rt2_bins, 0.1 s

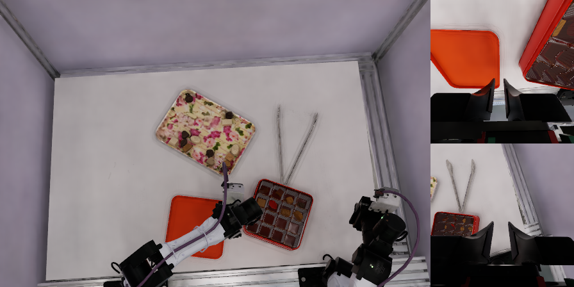R 191 -385 193, 78 -24 -58, -29 -96 0, 37. L 169 13 69, 24 -2 -97, -18 -98 -2, 23. Camera 32 60 1455, 29 -2 -96, -7 -100 0

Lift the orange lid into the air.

0 128 128 128 128 128 128 154 128 129 120 133 130 128 196
